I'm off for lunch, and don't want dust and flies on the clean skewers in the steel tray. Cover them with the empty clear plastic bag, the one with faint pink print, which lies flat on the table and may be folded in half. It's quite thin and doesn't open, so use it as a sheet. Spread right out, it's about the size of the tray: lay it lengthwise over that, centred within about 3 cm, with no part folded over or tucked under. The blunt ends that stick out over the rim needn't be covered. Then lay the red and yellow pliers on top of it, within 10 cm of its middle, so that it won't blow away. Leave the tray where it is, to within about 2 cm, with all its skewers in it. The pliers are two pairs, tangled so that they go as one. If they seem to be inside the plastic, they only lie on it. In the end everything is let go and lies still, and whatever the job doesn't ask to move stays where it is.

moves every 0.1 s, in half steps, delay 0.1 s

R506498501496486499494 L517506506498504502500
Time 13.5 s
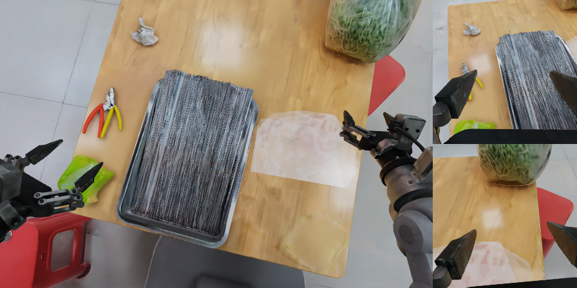C580 R581649295504562578600501494089e589593146 L437611269539561569588496453088e407566129

R514498502493472495494 L532510509499508504500
R531494503493466491490 L570518522497518507490e439510554
R529496502493466491493e606436532 L596528530493524509490e420520585
R529496504491466491490e603430537 L619532535494528511484
R529496504490464489493 L621534538494530511489
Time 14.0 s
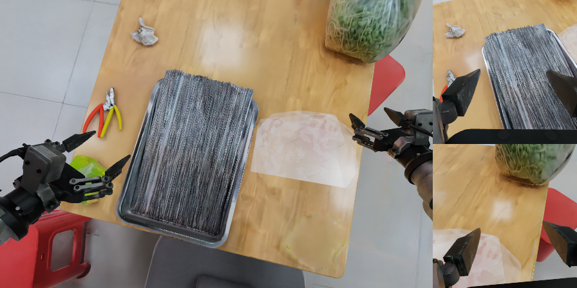C580 R583649294485568572597498523077e605583151 L454617275544567560581501441078e394566147

R529494506493466491490 L627534537494530511485e336442725
R529494506493466493493 L616546533492532515490
R529494506493466493490e554444548 L616548529490532516486
R531494507493468491493e546446552 L615544537492530515490e489462746
R531496505493468491490 L614542541494532517485e525460741
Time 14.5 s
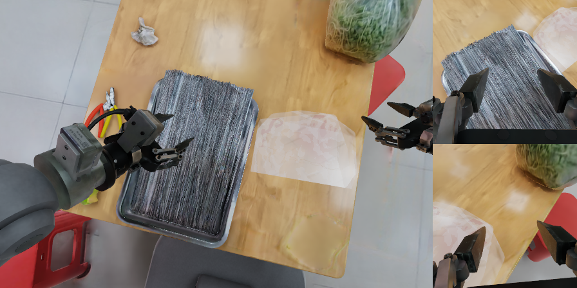C580 R588648294467574559585496552064e620570161 L484625283551574544564502423058e375560198

R529494506493466491493 L620546546495534519490e557454742
R531494507493466491490 L626548554493536521485e588444744
R530492510493468493493 L635550560493538523490e617438739
R528492510493468493490 L631554565496538525485e641436719
R526492508493468493493 L622556568498538525490e654440685
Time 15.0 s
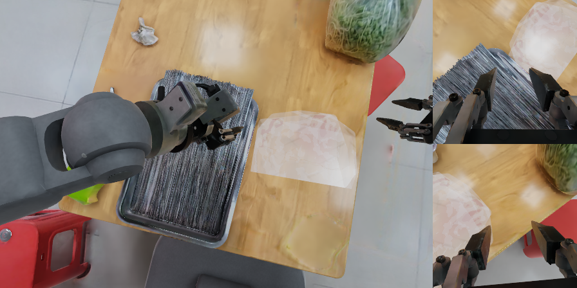C580 R593647294456580541565496576051e624563175 L514636289552582523541500409038e390555240

R524492511493468495490 L596556562499528518489
R524494511493468495493 L576564547498518514493
R524494511491468493490 L573572529496516511492
R522492511491466493493 L571574526495516509495e616492547
R514492512497482496495 L561574527497514509493e615488539
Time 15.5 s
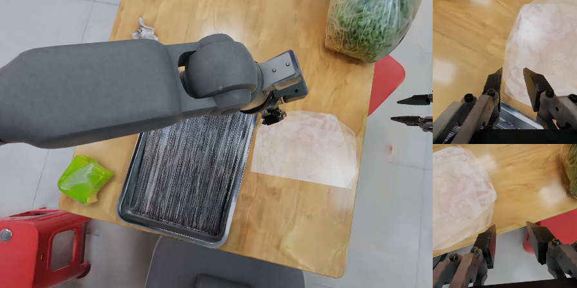C580 R598646294450585520538500593038e623560189 L538651297546588509520500402025e422551265

R508494511 L555570528500514510495
L538554523499510508500
L523536519499504506500
Re505488505 L506520513e531492505
Re505488505 L503508504e515490506
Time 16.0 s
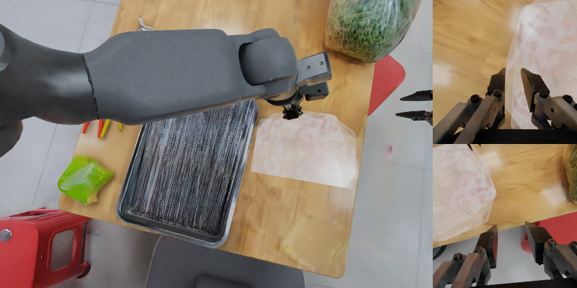C580 R598646295450584520537500593037e622559193 L548662300542591504512499401021e441550270

R504500499 L497500505
L499500504
hold
hold
hold
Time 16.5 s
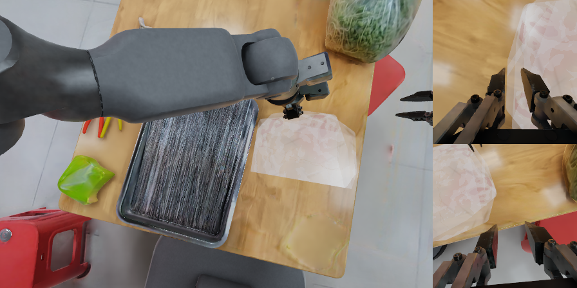C580 R599646295451585519537500593037e623558193 L548662301542591505512500401021e442549270

hold
hold
L505516503
L511534504
L508540501
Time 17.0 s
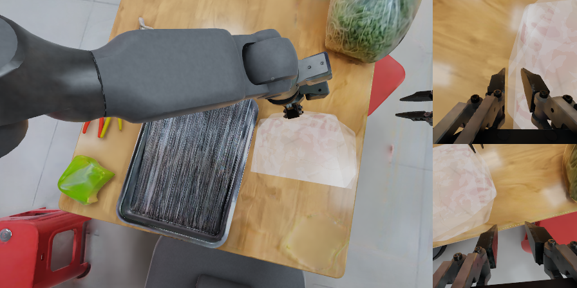C580 R599646295451585519537500593037e623558193 L549665301542590505512500401021e444550270

L504538501
L501530504
L500526500
L500514498e510496502
L500504498e507492503
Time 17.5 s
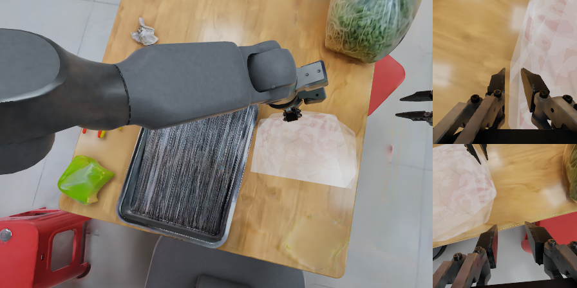C580 R599646295451585519537500593037e623558193 L550672301542591505513499401021e448554269

L500498502502502500480
L500500502502502500480
L498500500500500500486
L498500498500500500492
L500500500500500500492
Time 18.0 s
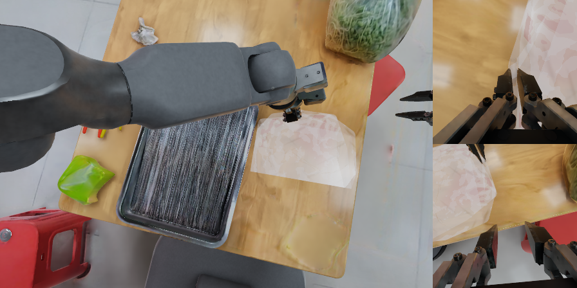C580 R599646295451585519537500593037e623558193 L549672301542590505512500401009e448553269

L500500500500500500492
hold
hold
hold
hold
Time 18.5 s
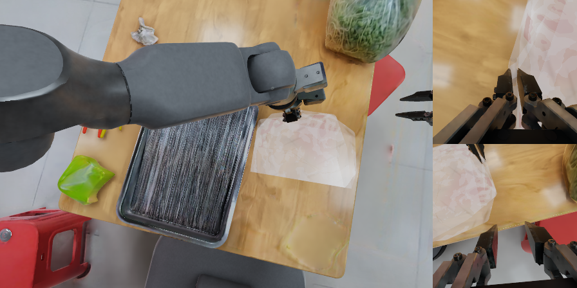C580 R599646295451585519537500593037e623558193 L549672301542590505512500401009e448553269

hold
hold
hold
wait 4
L500486498502500498492
L500470498503502495492
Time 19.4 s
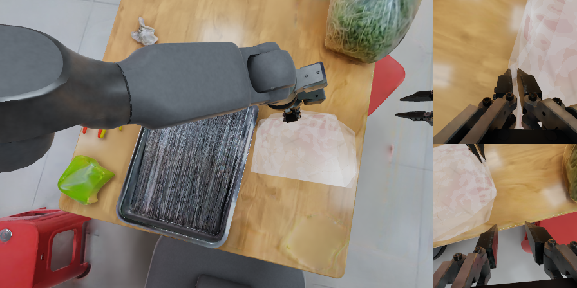C580 R599646295451585519537500593037e623558193 L549671301543590506512500401009e446552269

L500436490506502489492
L502412486512502484492
L501398465511506482492
L505394451511510480492
R490506502500496500500e500490512 L503398439513510482492
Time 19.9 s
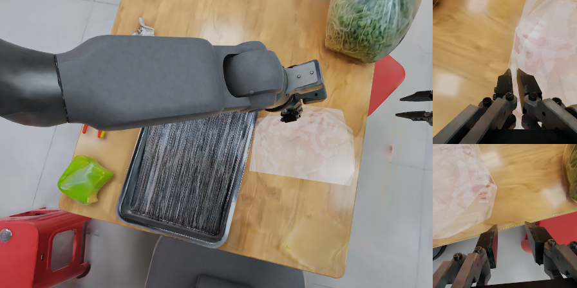C580 R599646295451585519537500593037e622558194 L548652298553584513510508401009e431546270

R480510503500492500500e497492519 L498406432516510483492
R460522504498484498500 L497416413516514485492
R436530508498480500500 L492422408516514485492
R416536509500476500500 L491434398516514487492
R414540507500472500500 L488444395519514489492e455484485
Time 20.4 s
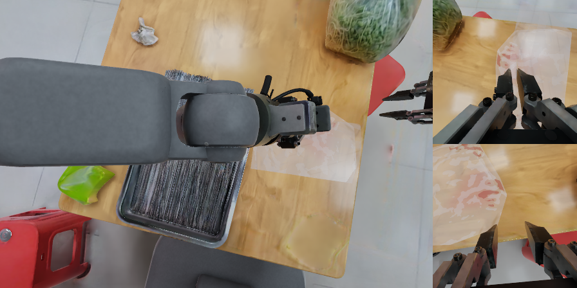C580 R587651296449585513523500597037e618559201 L545632281564574521504524403008e415541266

R410540510498472500500 L486460385519516491492e468494487
R411540512498472500500 L484472383521516491492
R417536511500474500500 L482488383519514493492
R424536507498476500500 L481498386519512495492
R446526504498484500500e464498544 L485502413514510498492
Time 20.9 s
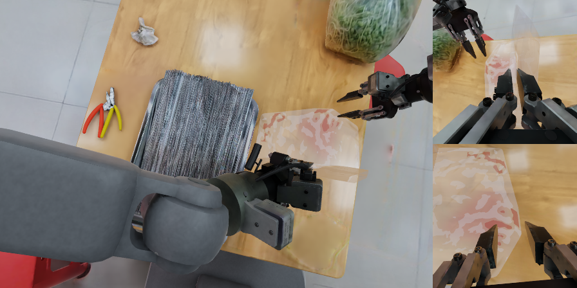C580 R567660298447585500499500600037e608563212 L541626257571564528496544410008e408542263

R464518505498490500500e477492532 L488508435508506499492
R494510501499494496500 L497502470
R498504500 L499502480e509496505
L501498496e507490507
L502496498
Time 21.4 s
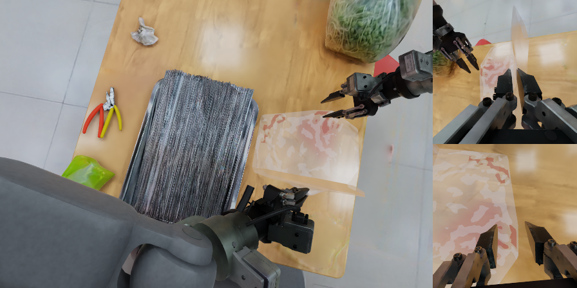C580 R562662299447585497494500600037e603562218 L540627249572563529494547412009e409545262

L501498496
L502498498
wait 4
R496518503 L504500499
R495536507 L506502499501500504492
R490542503498502502500 L506504499
R492540501 L508502501501500504492e529482520
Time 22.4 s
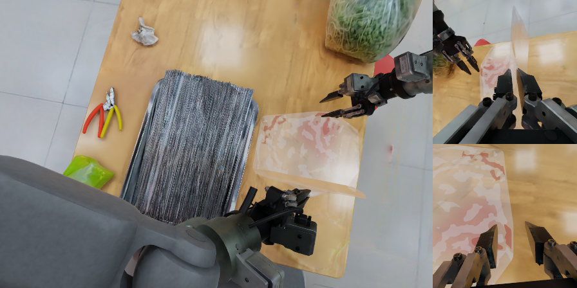C580 R562667301447585498495500600037e600563220 L541627248572564528493547412009e411544264

R496534499 L502504502e528476522
R495528497 L501500506
R495516497 L497504505
R497508494 L499502504
R495502497500498500463 L499502504
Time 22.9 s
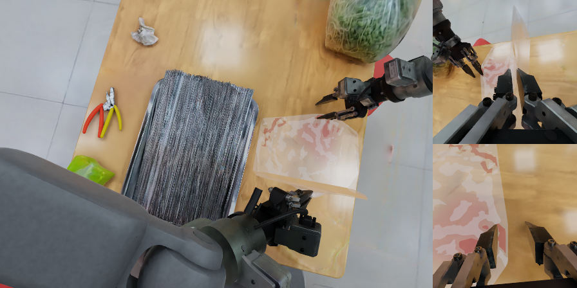C580 R562672301447585498496500600037e595565222 L541627248571565528492547412009e415542266

R495502497500498500463
R497502496500500500473
R498502498500500500492
R499502496500500500492
R500502498500500500492
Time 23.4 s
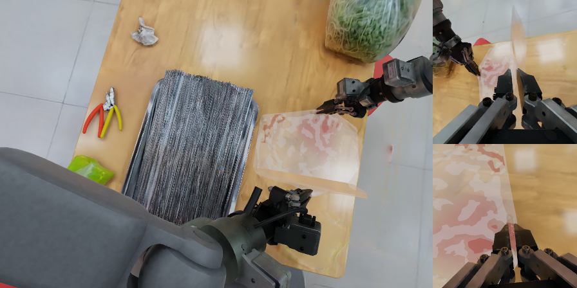C580 R561672300447585498496500600008e596565222 L541627249571565529492547412009e414542266

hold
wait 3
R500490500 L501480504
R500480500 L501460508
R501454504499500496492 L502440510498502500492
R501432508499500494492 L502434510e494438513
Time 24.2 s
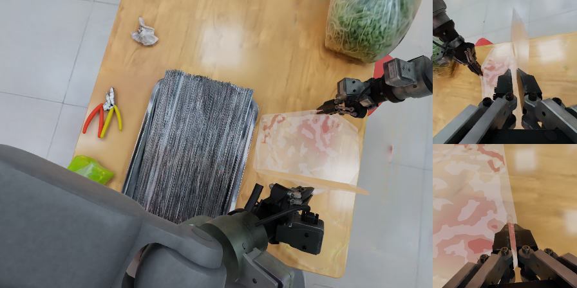C580 R561669300448585497497502600008e599564220 L541622250570566527491546412009e413537267

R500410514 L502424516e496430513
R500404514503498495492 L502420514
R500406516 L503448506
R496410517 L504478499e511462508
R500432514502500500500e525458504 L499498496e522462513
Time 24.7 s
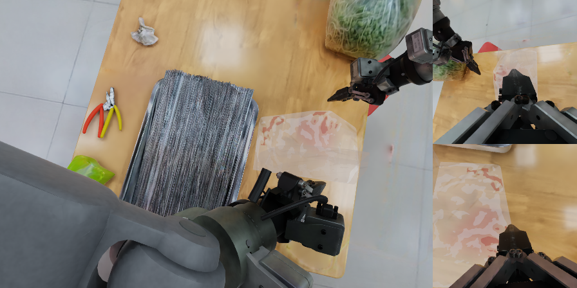C580 R561648302451587497496501600000e607557218 L541609253570566528492546411000e412526268

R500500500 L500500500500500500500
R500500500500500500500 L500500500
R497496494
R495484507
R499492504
